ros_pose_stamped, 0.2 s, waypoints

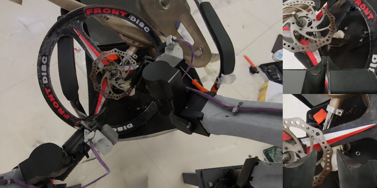R 339 -36 598, 90 21 -38, 1 -88 -47, 34. L 225 72 579, 76 -65 -9, -58 -61 -54, 1. Camera 57 3 1044, 42 -8 -90, -9 -99 5
right_pose: {position: {x: 0.3388, y: -0.0357, z: 0.5979}, orientation: {x: -0.820, y: 0.126, z: -0.518, w: 0.208}}
right_gripper: {position: 0.0340}
left_pose: {position: {x: 0.2254, y: 0.0718, z: 0.5790}, orientation: {x: 0.593, y: -0.440, z: 0.673, w: 0.045}}
left_gripper: {position: 0.0014}

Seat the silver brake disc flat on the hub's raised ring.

right_pose: {position: {x: 0.3402, y: -0.0319, z: 0.5919}, orientation: {x: -0.822, y: 0.123, z: -0.515, w: 0.209}}
right_gripper: {position: 0.0334}
left_pose: {position: {x: 0.2253, y: 0.0717, z: 0.5791}, orientation: {x: 0.593, y: -0.440, z: 0.673, w: 0.044}}
left_gripper: {position: 0.0018}
